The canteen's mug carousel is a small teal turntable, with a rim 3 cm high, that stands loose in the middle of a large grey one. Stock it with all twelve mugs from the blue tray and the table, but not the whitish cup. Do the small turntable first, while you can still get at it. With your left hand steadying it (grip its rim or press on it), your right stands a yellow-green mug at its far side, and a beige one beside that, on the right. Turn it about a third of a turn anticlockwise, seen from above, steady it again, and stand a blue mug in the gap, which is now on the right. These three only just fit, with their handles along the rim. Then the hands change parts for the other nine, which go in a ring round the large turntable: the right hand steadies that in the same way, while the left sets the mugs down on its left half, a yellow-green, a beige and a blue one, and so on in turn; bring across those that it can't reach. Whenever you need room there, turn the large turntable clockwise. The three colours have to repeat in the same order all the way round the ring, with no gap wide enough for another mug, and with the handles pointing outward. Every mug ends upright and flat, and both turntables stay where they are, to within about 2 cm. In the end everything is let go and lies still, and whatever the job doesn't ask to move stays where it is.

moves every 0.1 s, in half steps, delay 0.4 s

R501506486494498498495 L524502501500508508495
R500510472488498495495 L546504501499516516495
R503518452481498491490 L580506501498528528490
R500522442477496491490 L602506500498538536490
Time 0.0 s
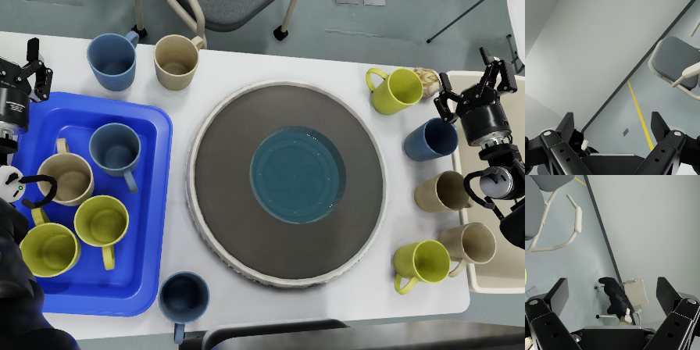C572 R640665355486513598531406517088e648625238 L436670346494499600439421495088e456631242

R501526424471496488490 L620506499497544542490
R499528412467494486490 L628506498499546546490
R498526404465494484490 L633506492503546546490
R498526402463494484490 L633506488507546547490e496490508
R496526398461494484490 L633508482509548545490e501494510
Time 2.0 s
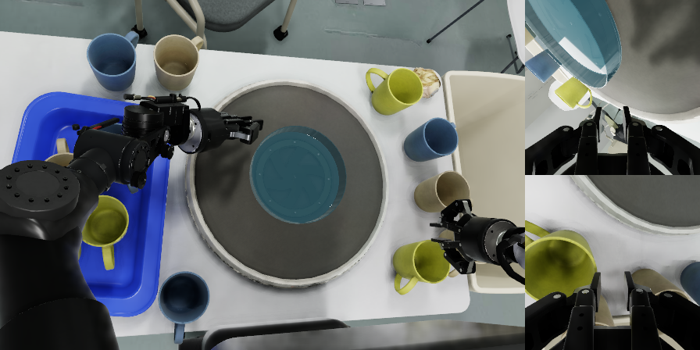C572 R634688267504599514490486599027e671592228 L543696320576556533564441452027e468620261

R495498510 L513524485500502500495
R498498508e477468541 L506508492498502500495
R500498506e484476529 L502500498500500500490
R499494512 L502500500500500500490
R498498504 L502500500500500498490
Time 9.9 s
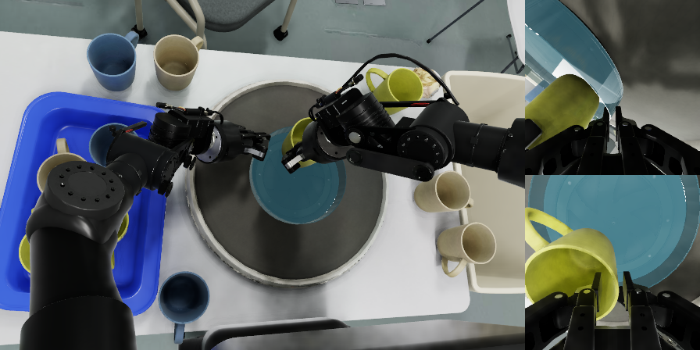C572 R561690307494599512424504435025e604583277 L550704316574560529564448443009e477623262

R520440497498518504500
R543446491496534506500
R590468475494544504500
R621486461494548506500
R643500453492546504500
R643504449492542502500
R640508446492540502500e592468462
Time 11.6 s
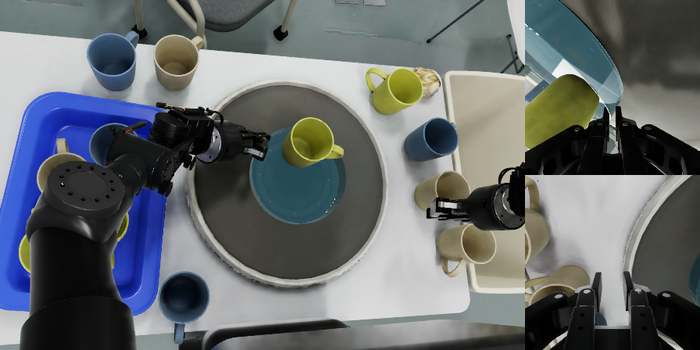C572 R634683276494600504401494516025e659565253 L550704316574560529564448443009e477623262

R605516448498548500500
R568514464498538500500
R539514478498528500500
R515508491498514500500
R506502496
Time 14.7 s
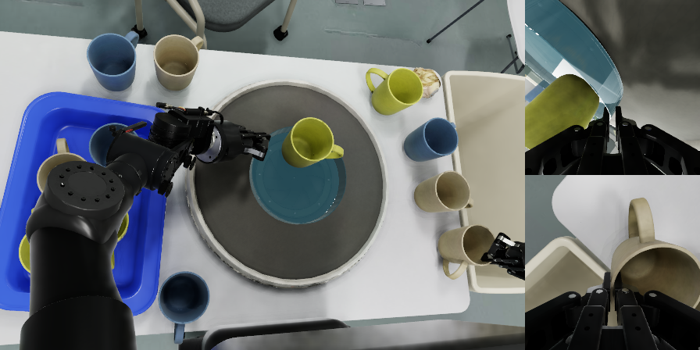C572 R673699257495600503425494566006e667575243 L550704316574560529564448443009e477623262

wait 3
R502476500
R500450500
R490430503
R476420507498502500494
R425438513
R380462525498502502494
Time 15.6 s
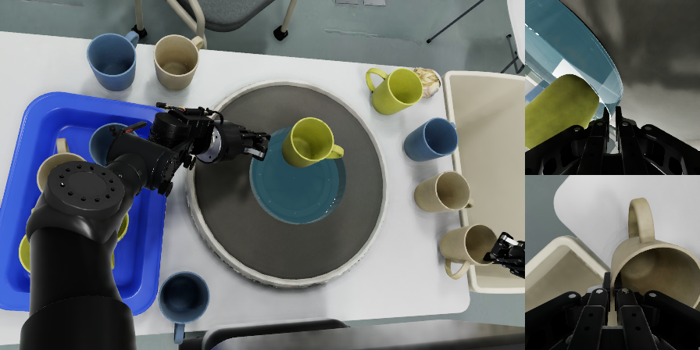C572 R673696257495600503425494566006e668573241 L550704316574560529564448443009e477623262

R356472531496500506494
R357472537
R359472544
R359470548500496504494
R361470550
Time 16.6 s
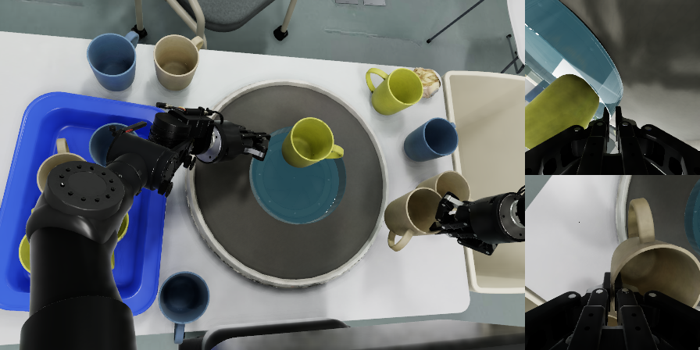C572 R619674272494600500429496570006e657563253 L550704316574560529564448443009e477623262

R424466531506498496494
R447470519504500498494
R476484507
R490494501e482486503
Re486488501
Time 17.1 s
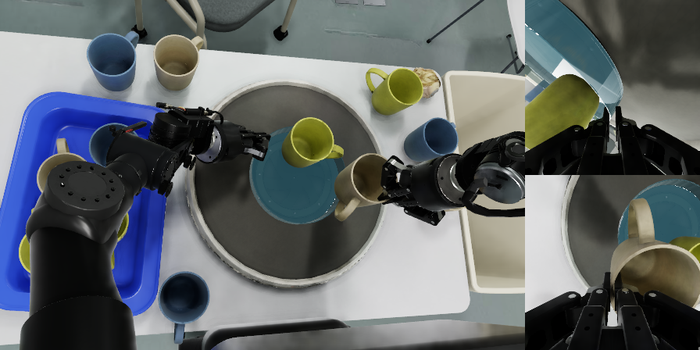C572 R593665282494600502430494571006e639560268 L550704316574560529564448443009e477623262

hold
hold
hold
hold
R498520502500496500494
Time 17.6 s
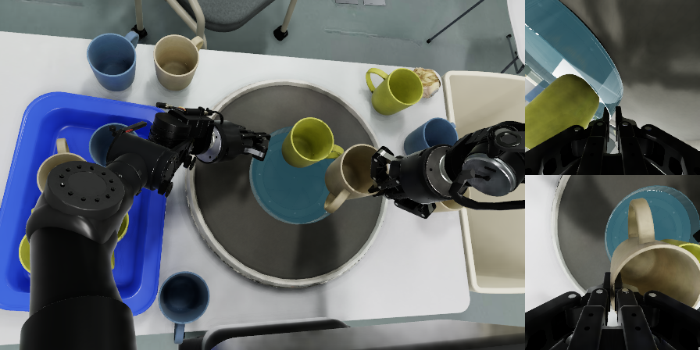C572 R588662284495600504431494572006e633557269 L550704316574560529564448443009e477623262

R498540504
R502566500
R502580496e462536524
R502584492e459540524
R502580496
R500566494
R502552492
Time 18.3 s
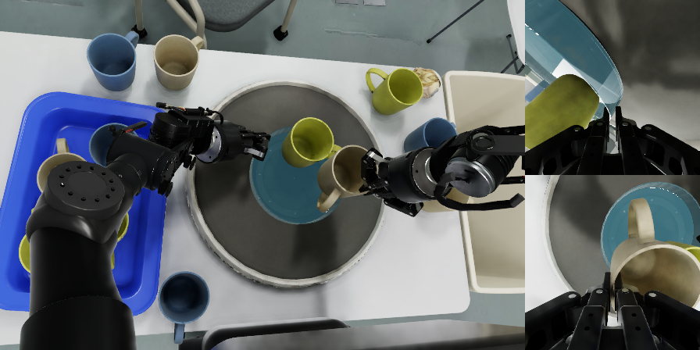C572 R587671285494600505430493571006e630562272 L550704316574560529564448443009e477623262

R500536496
R502528496
R502514498500498500520
R502506498500498500520e488494501
R500502498500500500516e488492501
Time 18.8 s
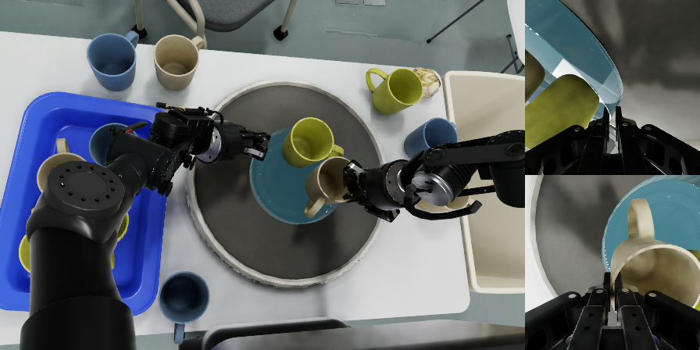C572 R587688285495600504429493570006e624572276 L550704316574560529564448443009e477623262

hold
hold
hold
hold
R500478500 L500500500500500500508
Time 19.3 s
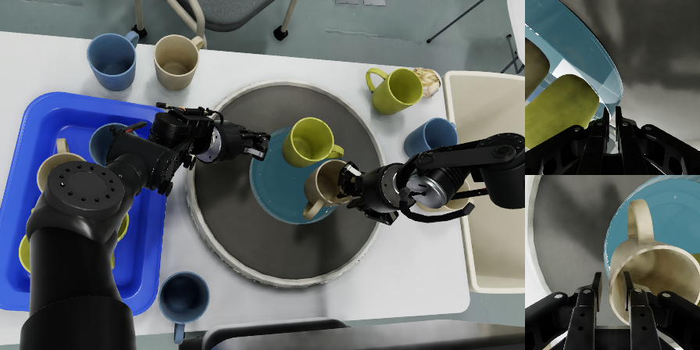C572 R588690284495600504429494570025e622573276 L550704316574560529564448443009e477623262

R500458500
R504450506500512502500
R506452506502524504500
R515468513502542504500
R521482517502554506500
R533494524504560506500 L494502496496494502500
R540498526502560506500e539504486 L489502489492490506500
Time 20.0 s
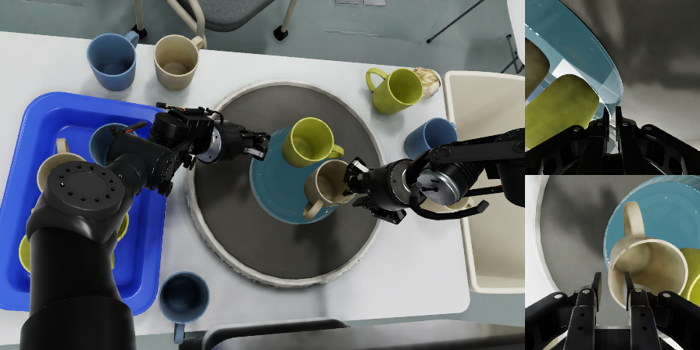C572 R588683284494600504433493574025e625569275 L550704316574560529564448443009e476623262

R546502533502562506500e535502486 L483502481490486507500
R552504541504560504500 L481502479490482507500
R556506541504560506500 L483500477492480506500
R557508544504562506500 L483500477494478504500
R561510546504562506500e523508489 L485502477496476502500
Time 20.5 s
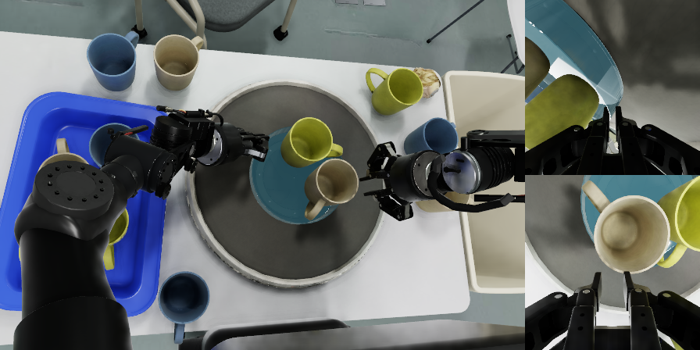C572 R594679290492599509477489597025e635568272 L549704315571563531568448449010e473622261

R561512546504562506500e512504493 L485502477498474500500
R563510550504560504500 L487500475498474500500
R561512548504560506500 L487502475496474500500
R563514544504560506500 L491502475496476500500
R563514544504560506500 L491502475496476500500
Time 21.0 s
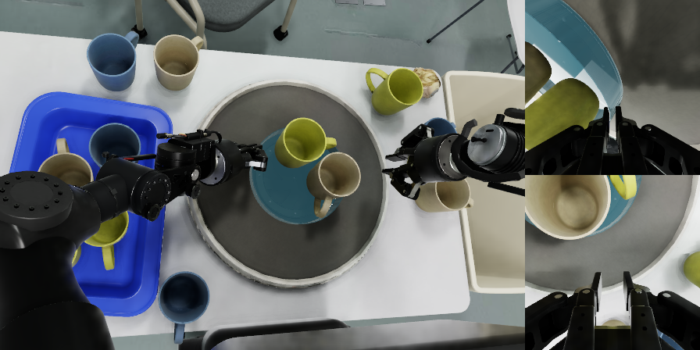C572 R607681301494598516532486594025e643571268 L545704309562567540578448466009e465623258

R562514542504560506500e500514502 L494502474492478502500
R560516540504560506500e494512506 L494502474488480501500
R554514539506558504500 L495502476486482501500
R548516537506560506500 L497502476486482501500
R542518529504560508500 L497502476486482501500
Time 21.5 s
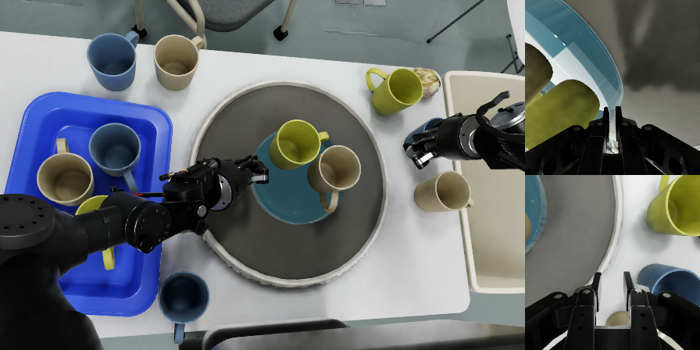C572 R622683313498598522577487562025e647575266 L543704303552569551584448486010e461626252

R539518524504558506500 L500502474484484499500
R527516518504550506500 L502502474482484497500
R515514511504544506500 L502504474480484497500
R510512505502532504500 L503504478482488497500e505490514
R506510502500522504500 L503504482486490499500e507484520
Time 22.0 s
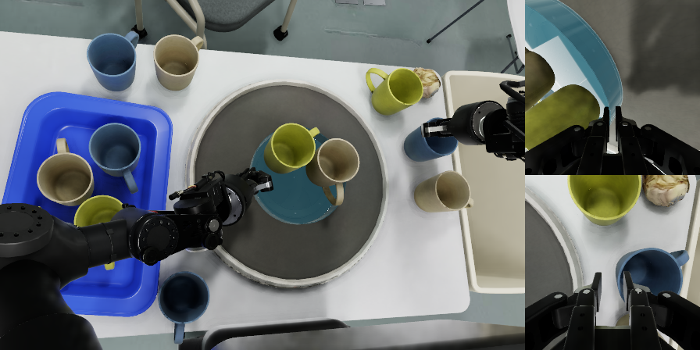C572 R634686323505597525599492511025e646580267 L543704297543575550585447506009e462628251

R502506500500512502500e508522492 L500500494494496502500
R502504498e511518491
R502506492
R504504494
hold
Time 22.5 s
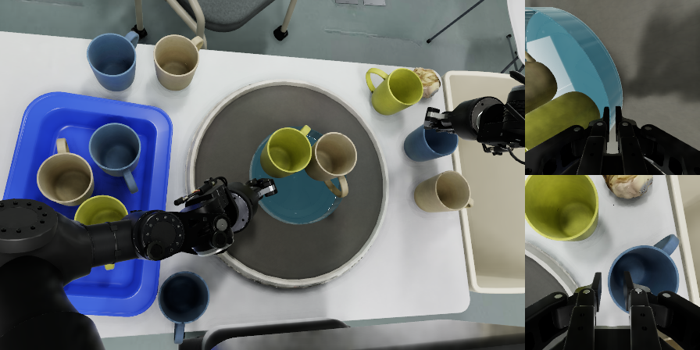C572 R637688327509596526598496480025e645585267 L544704291540581543581447523009e462627252

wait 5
R500516498
R498534496
R496542496
R496542496
R498536498e494540494
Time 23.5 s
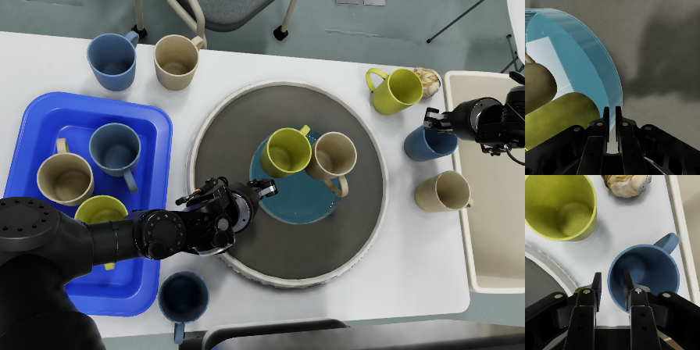C572 R637689326509596525598496479025e646588266 L544704291540581543582447523009e463627252

R498530498e496538492
R498518496498500500474
R496506498498498500474
R496498502500500500486
R498496502502500500493
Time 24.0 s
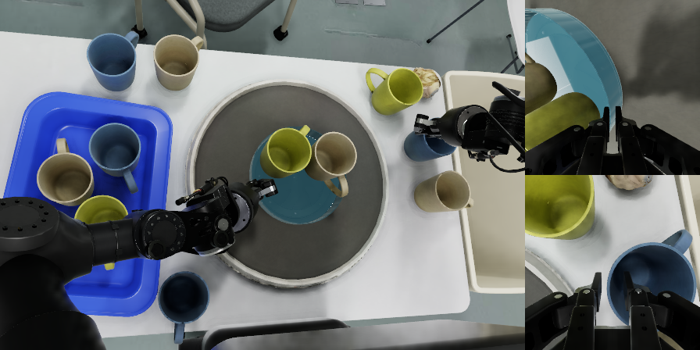C572 R637698326509596526598496480025e644594266 L544704291540581543582447523009e463627252

R498496502502500500493
R500496504500500500493
R500496504
R498496506
R496498504
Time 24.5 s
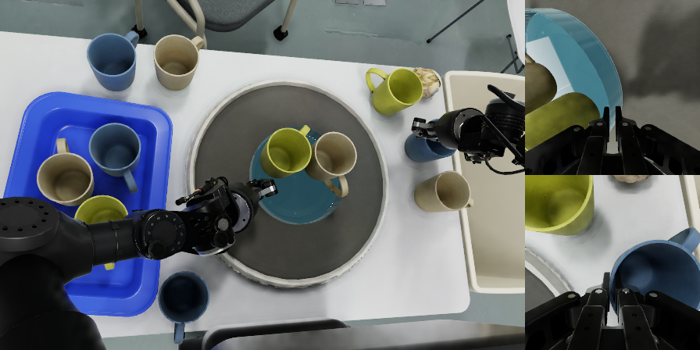C572 R637699325509596525598496480007e644596266 L544704291540581543582447523009e463627252

R496498502
hold
hold
hold
hold
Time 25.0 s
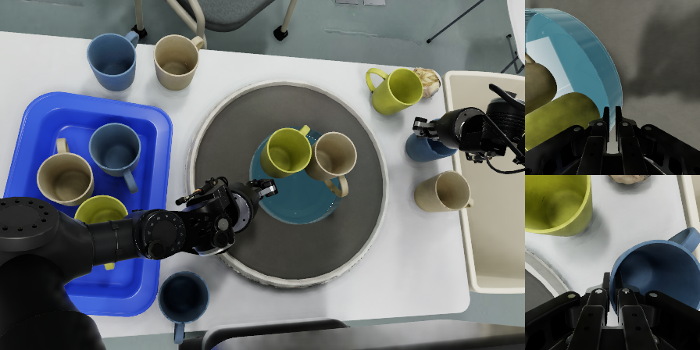C572 R637699325509596525598496480007e644596266 L544704291540581543582447523009e463627252

R500476500 L502502492494496498500
R500454500 L505502486488492495500
R504432504502496500493 L509502479482490493500
R504422504502490500493 L512502473481488491500e505490514
R500440500500468498493 L514502473481486491500e505486518
R496464496500448496493 L513500479484488493500
R489476483498440496493 L515500479487486491500
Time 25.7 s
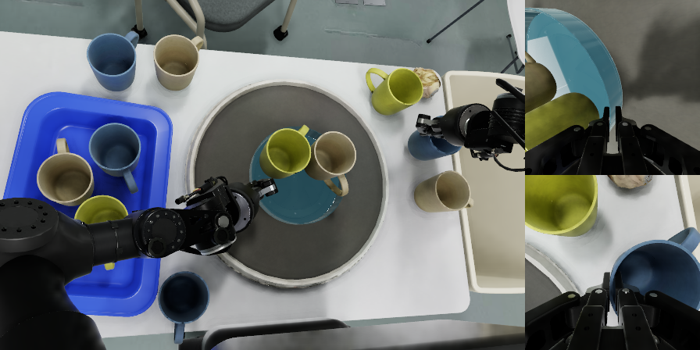C572 R636693325509596525598496481007e646592265 L544704290540582540580447529009e463627252

R481474481498438496493 L518502475485484489500
R475474478498436498493 L520500473485484487500e504500502
R471474476498436498493 L520500475487486487500e506496506
R470474472498438496493e496452502 L519498479489488489500
R466472472498438498493e490450503 L521498479489486489500
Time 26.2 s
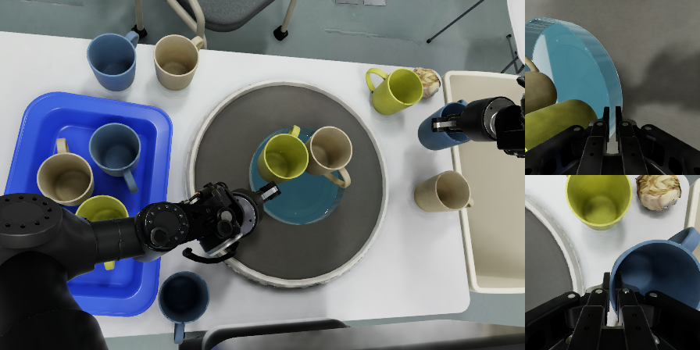C572 R634681323501596527598494521007e652582263 L547704284542585533571447547009e464627253

R462470474500436498493 L525498477487484485500
R460472474500436498493 L525498477487484483500
R460476468498436498493 L525498479489486483500
R458474469498436498493 L525498481489486483500e501514484
R456476467498436498493 L527498482489486481500e501514482
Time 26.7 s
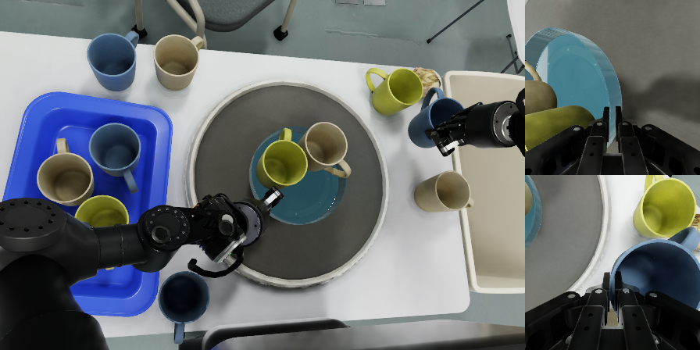C572 R625675316488597522569492572007e652572262 L551704280546584529557447563010e464629252

R456476467498434498493 L527496484491486481500
R456478467498434500493 L527498486491486481500
R456480467498436500493 L529498486491486481500
R458482467498436498493e461468516 L525498489495486484500
R458482467498434498493e455466517 L523498491497488488500
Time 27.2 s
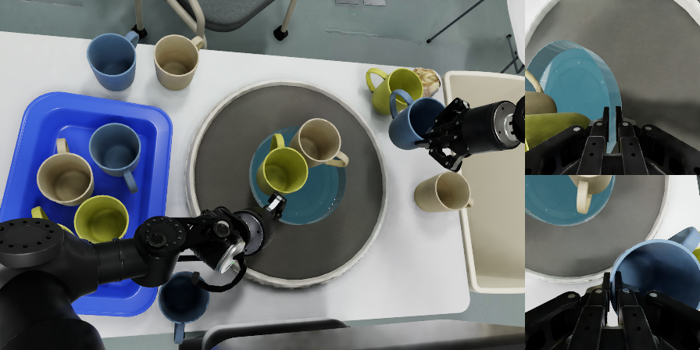C572 R615669308480597511516492598007e649565263 L556704276554580528541447574010e464633246

R460482470500434498493 L514498493498494492500
R460484470498434500493 L508498496
R464488470496434500493 L504498498
R465488476498434498493 L504498498
R469492478498436498493 L504498498
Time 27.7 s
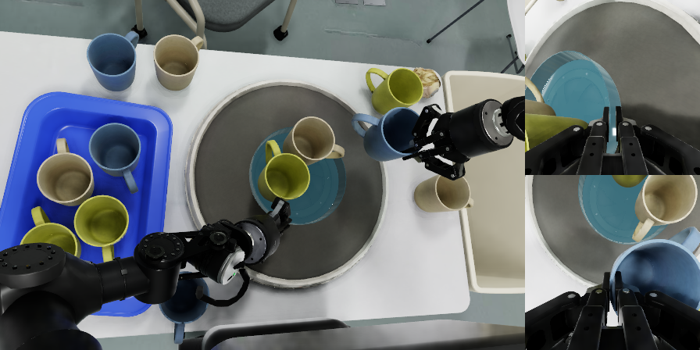C572 R604664300478598497457493590007e641558266 L561704273560574530526447581010e465637240

R471494478498436500493 L502498498
R475500482496434500493
R475502486496434500493e437498514
R483508489496442500493e435498512
R490508493498450498493
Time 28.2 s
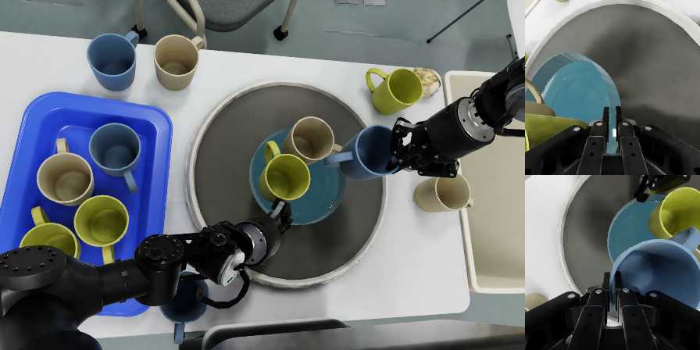C572 R595661293485597483414495550007e630555269 L562704273561573530525446581010e465637240

R492508498498464498493
R494508496496474500493 Le503506490
R498506496496486500493e476500503 Le503506490
R500504498e480496499
R502500502
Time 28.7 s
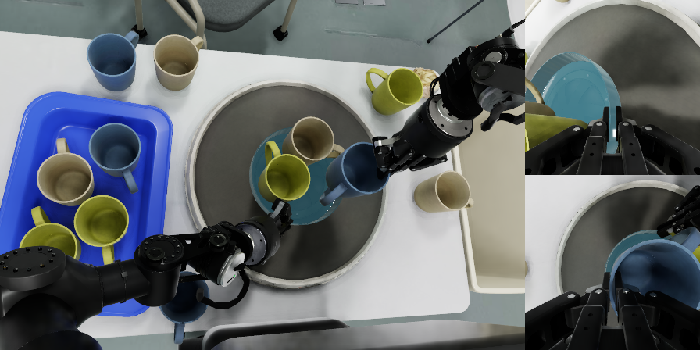C572 R591661291496597475400496500007e618555272 L562704273561573530524446581010e465638240

hold
hold
hold
hold
hold
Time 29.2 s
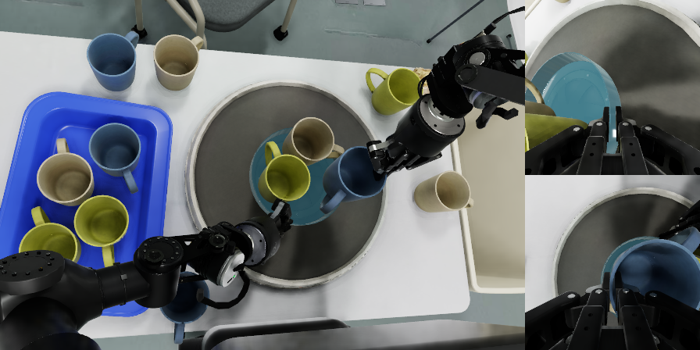C572 R590662291498596473400496492007e614556273 L562704273561573530524446581010e465638239

hold
R500504504502492500493
R497508510502482502493
R493530510500480502493
R496552508500482502493e485546515
R496570500498490502493
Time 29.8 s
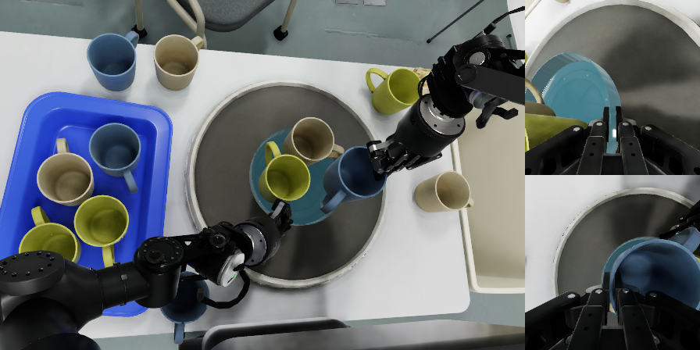C572 R590662291499596474401496490007e614557273 L562704273561573530525446581010e465638238

R500578496
R500580494
R498578492
R498562494
R498548494
